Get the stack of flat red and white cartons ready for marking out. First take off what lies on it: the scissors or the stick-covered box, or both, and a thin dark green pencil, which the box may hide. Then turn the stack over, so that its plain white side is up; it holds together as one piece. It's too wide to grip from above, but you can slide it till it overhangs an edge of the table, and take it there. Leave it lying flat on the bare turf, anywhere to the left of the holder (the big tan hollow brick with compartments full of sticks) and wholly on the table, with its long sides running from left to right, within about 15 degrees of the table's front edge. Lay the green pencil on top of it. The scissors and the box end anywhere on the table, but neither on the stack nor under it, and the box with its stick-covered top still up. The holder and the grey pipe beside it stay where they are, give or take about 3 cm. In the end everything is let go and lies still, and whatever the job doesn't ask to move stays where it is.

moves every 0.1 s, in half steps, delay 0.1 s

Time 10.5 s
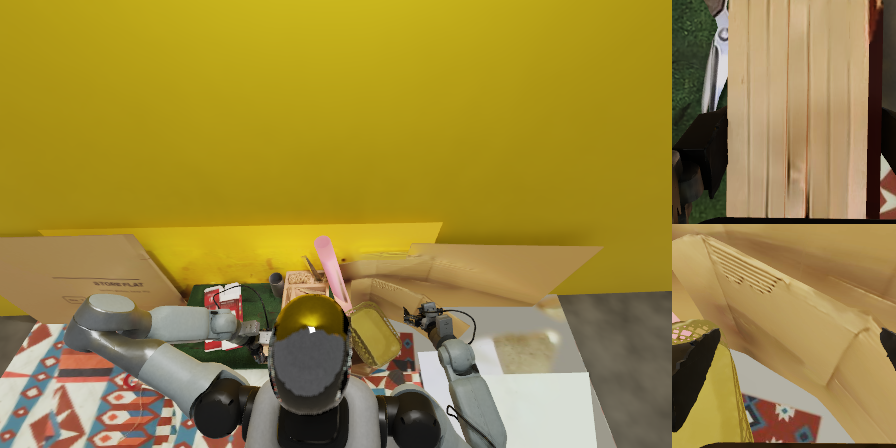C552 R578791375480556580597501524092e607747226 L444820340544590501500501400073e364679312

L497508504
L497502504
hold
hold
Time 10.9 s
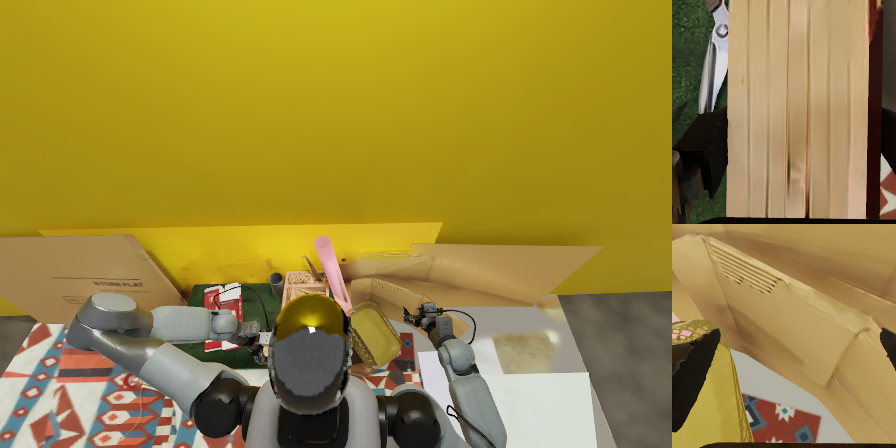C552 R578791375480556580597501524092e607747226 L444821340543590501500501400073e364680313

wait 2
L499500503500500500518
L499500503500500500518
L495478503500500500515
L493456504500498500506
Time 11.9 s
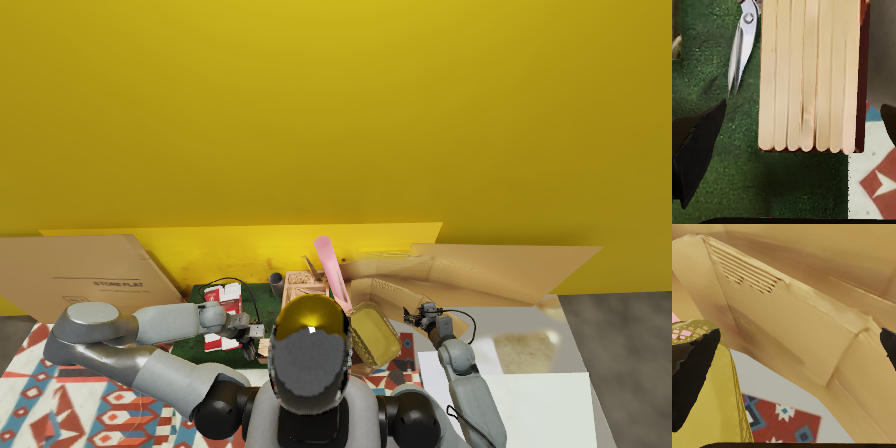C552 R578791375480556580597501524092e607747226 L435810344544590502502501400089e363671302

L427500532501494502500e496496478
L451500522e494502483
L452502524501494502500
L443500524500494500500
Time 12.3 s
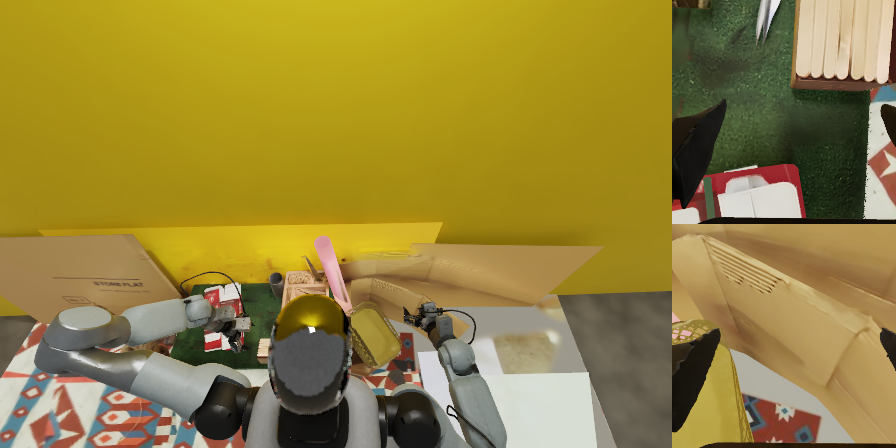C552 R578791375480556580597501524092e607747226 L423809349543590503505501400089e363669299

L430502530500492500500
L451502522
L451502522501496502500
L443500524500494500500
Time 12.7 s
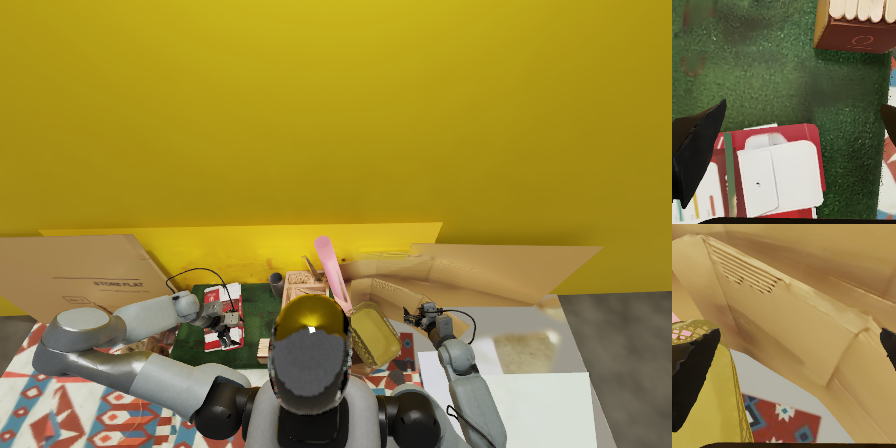C552 R578791375480556580597501524092e607747226 L412809354543590505508501400089e362669297

L428502531500492500500
L453502521
L453504521501496502500
L445504525500494500500
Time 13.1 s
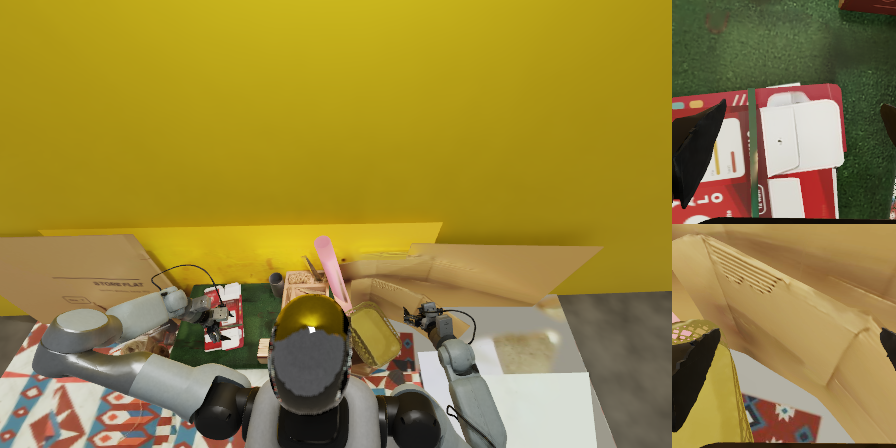C552 R578791375480556580597501524092e607747226 L401809358543590506512501401089e362671297

L430508530500492500500e487530491
L453506521e489524492
L463518516
L470526512500498500500
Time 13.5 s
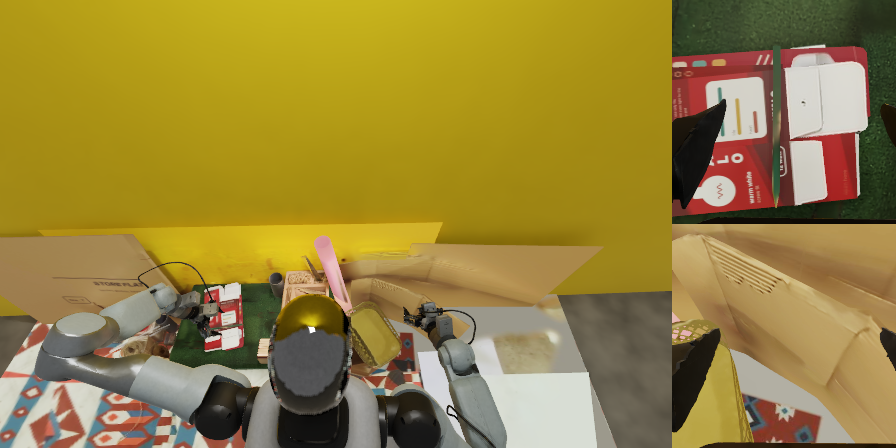C552 R578791375480556580597501524092e607747226 L391810363542590507515501401089e360675296

L468530512
L474522511
L478518509500496500500
L487518504
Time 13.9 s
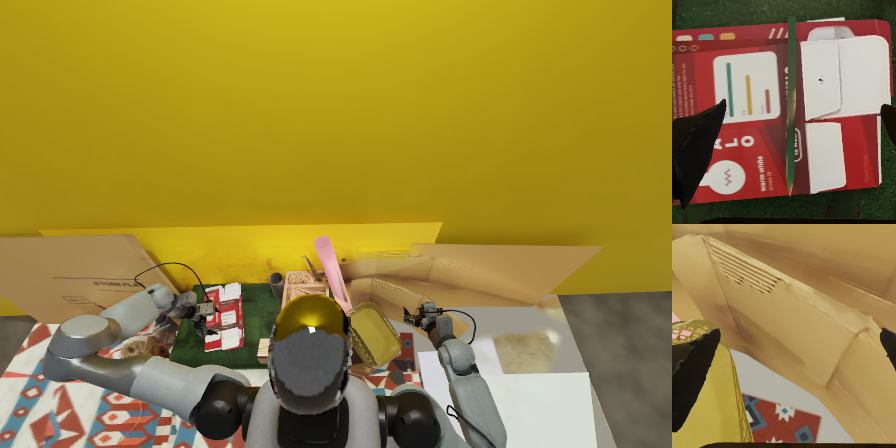C552 R578791375480556580597501524092e607747226 L385815365542590508516501401089e358681297

L496518500
L498516501
L498514501
L498514501
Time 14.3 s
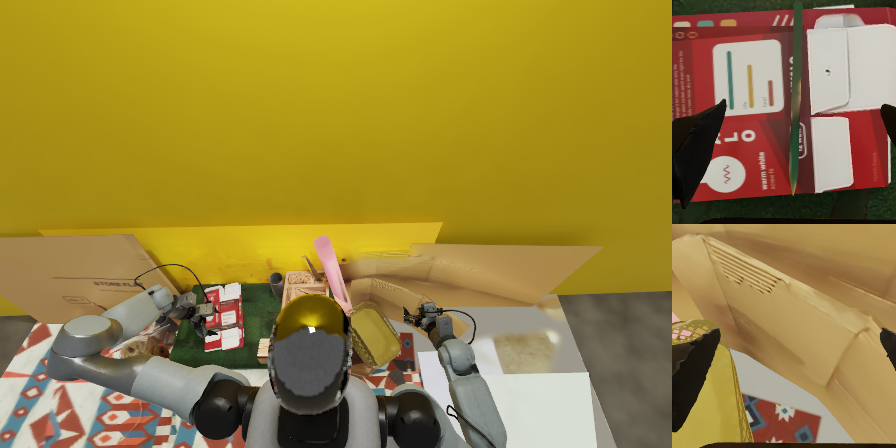C552 R578791375480556580597501524092e607747226 L384818366542590508517501401089e358683298

L497514499
L497512499
L497508499
hold
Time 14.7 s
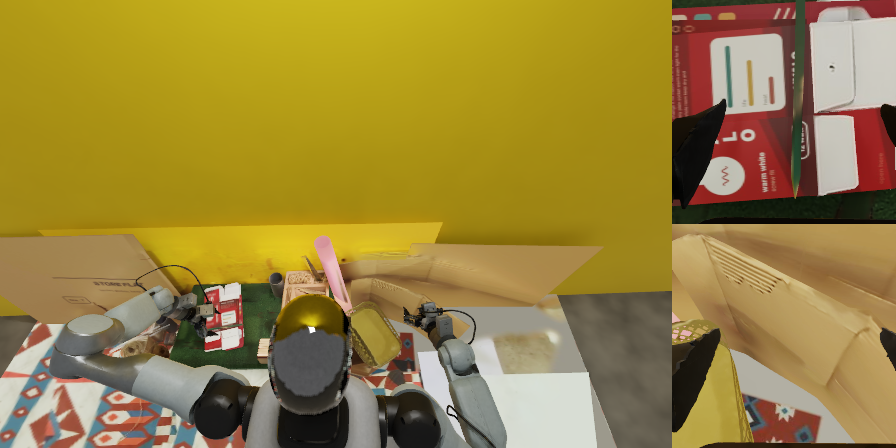C552 R578791375480556580597501524092e607747226 L384820366542590508517501401089e358685299

hold
hold
L502506499500500500460
L503510501500500500460
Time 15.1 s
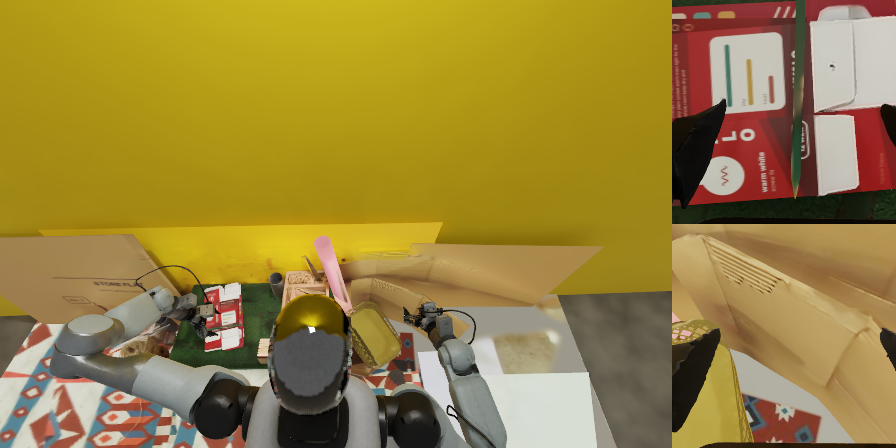C552 R578791375480556580597501524092e607747226 L384821366542590508517501401085e358685299

L504512498500502500460
L502512499500502500460
L503512501500502500465
L503512501500500500476
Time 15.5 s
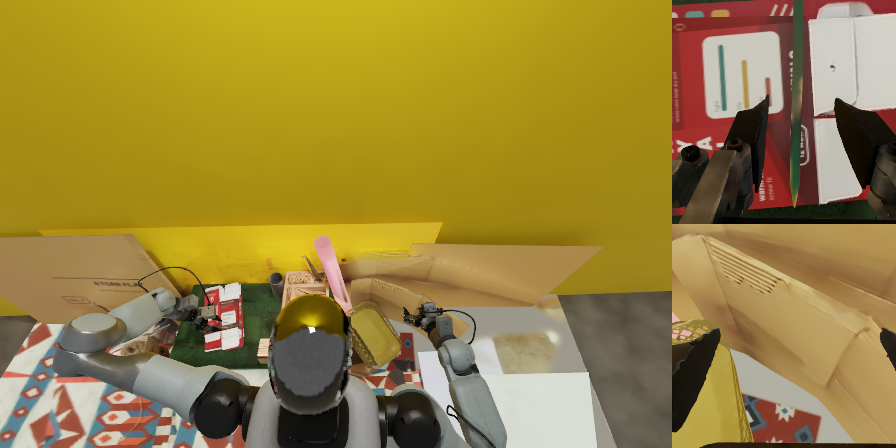C552 R578791375480556580597501524092e607747226 L385823366542590508516501401032e358686301

L503512501500500500489
L503512501
L503508501
L503510501
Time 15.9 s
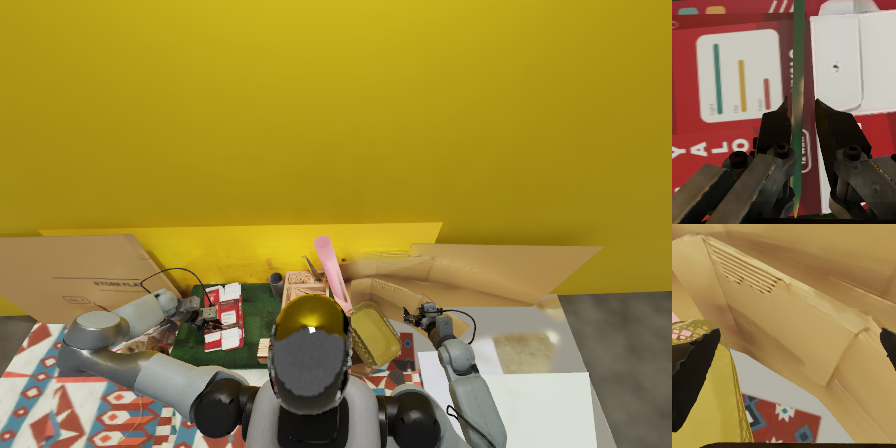C552 R578791375480556580597501524092e607747226 L385826366543590508516501401015e358687303

L501512502
L500512500
L498508501
L500506500
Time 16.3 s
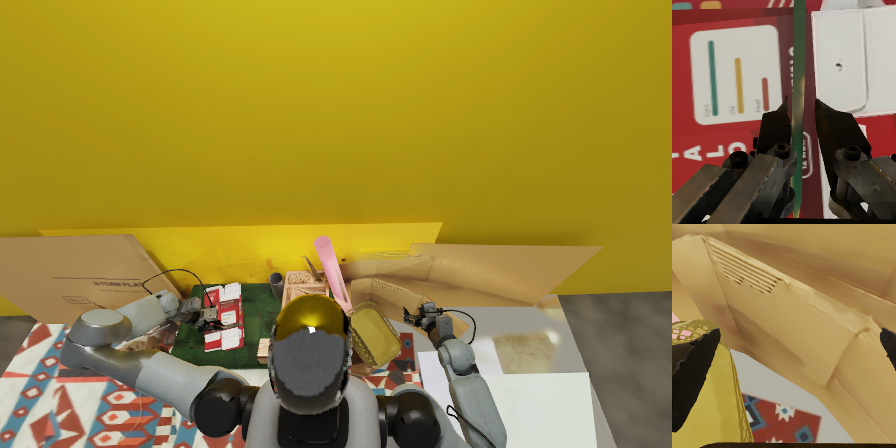C552 R578791375480556580597501524092e607747226 L385828366543590508516501401015e359688305

L501506502
L501506502
L500500500
L500500500
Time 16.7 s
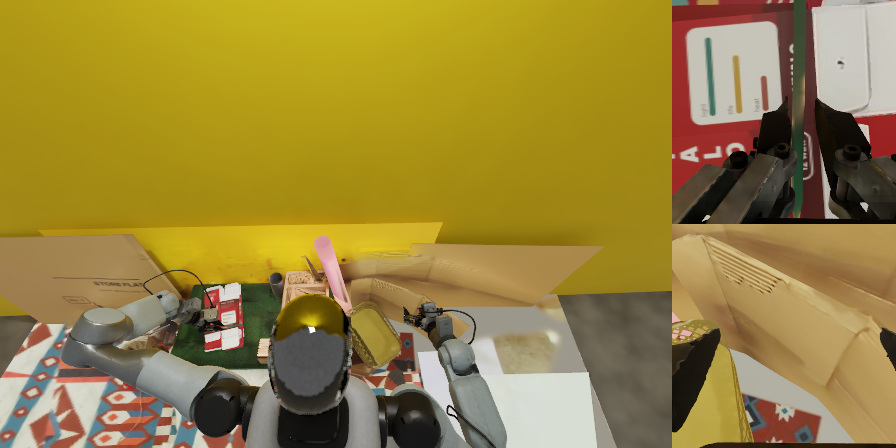C552 R578791375480556580597501524092e607747226 L385829366543590508515501401015e359688306

hold
hold
hold
L502504499500500500485
L502508499500500500485
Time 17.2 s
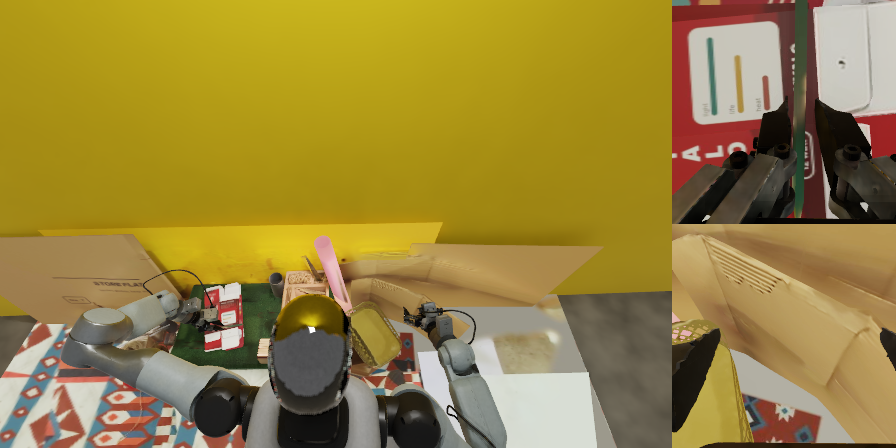C552 R578791375480556580597501524092e607747226 L385829366543590508516501401012e359688306

L499506498500500500491
hold
L497486499
L497472499
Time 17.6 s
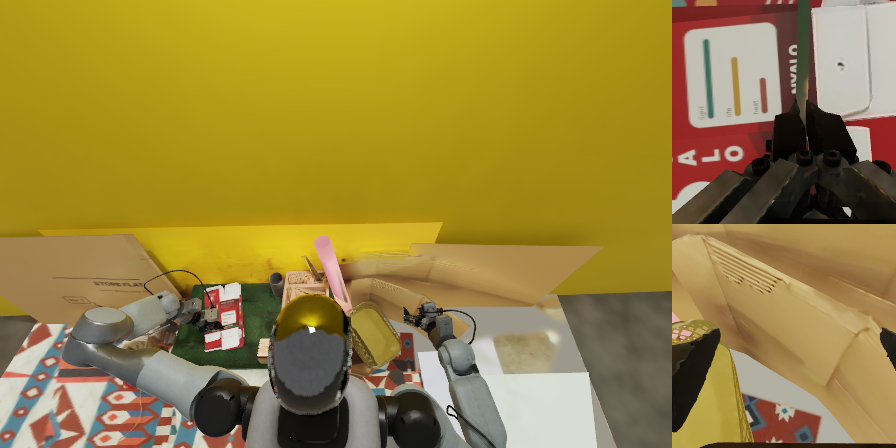C552 R578791375480556580597501524092e607747226 L385829366543590508515501401004e359688305

L501464502
L503462501
L503478501
L504492500
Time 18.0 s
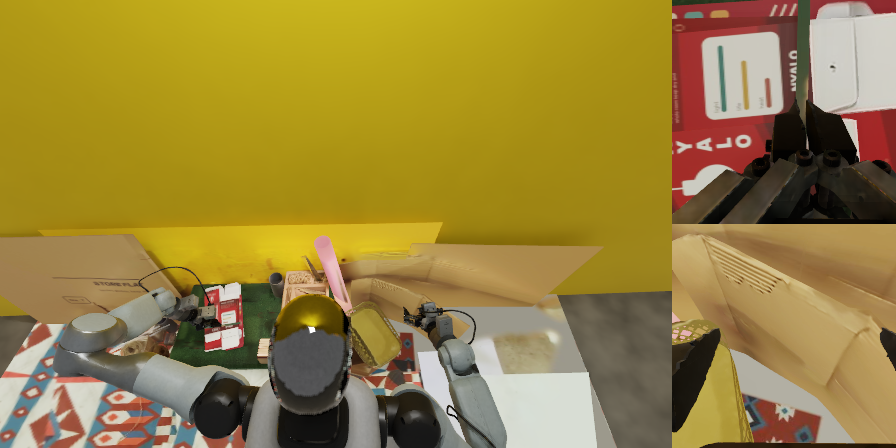C552 R578791375480556580597501524092e607747226 L385823366542590508516502401004e358686301

L503500496
hold
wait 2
L493498504500492500497
L483498511500484500497
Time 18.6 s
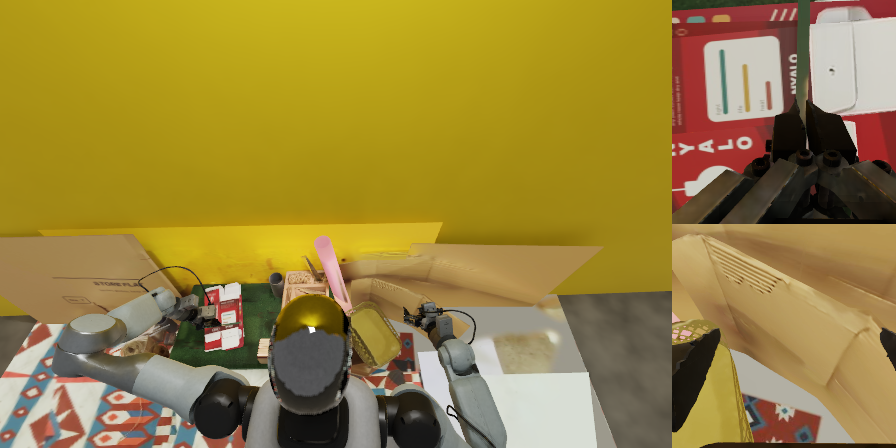C552 R578791375480556580597501524092e607747226 L385822366542590509517501401004e358686300

L470498521500474500497
L457496530500466500497
L452496533500462500497
L450496534501462502497
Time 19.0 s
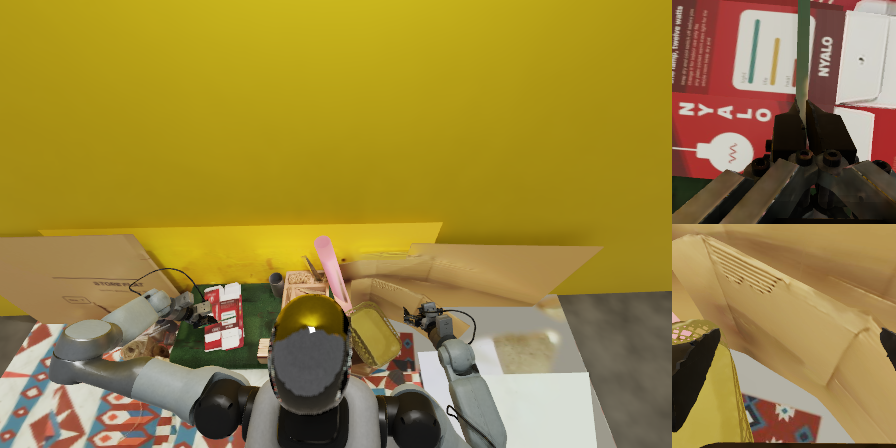C552 R578791375480556580597501524092e607747226 L379822370541590516536500407004e357687296

L451496531501462502497
L453494530500462500497
L453496530500462500497
L452494533503462501497e492520475
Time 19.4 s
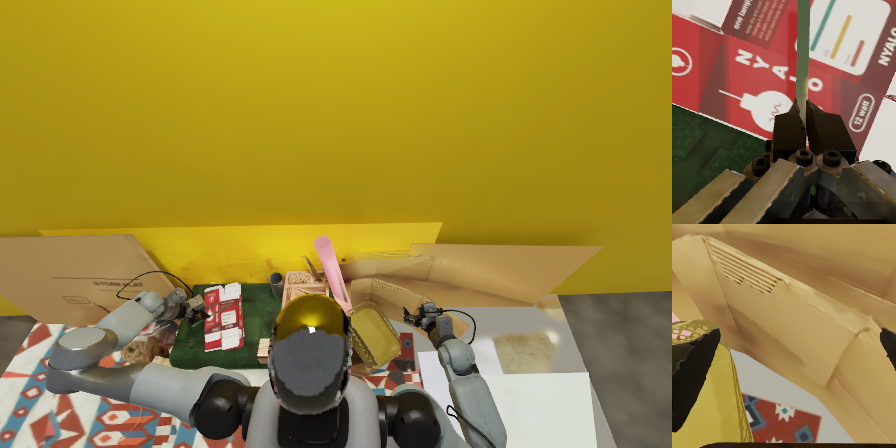C552 R578791375480556580597501524092e607747226 L369821376534590526561500421004e355690292

L453496530503464501497e494520474
L453496532500464500497
L452494533500462500497
L452492533503462501497
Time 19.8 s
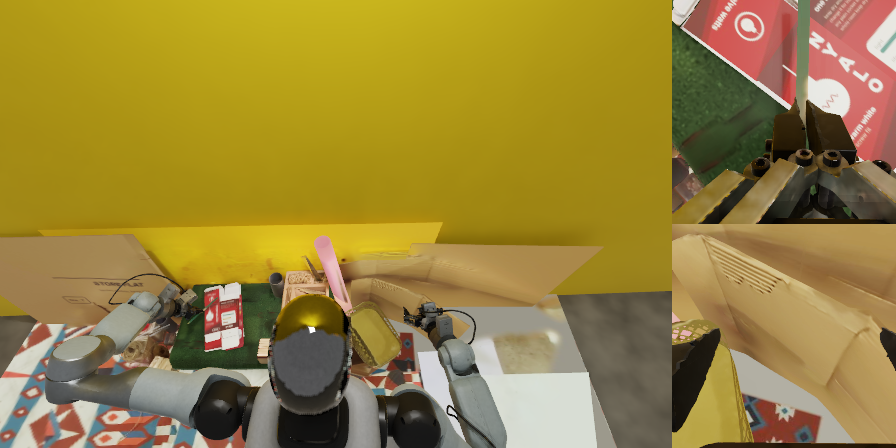C552 R578791375480556580597501524092e607747226 L359821382526590535580500440004e354693288

L453494530501462502497
L453494532500462500497
L453498532502464499497
L452502529501464502497
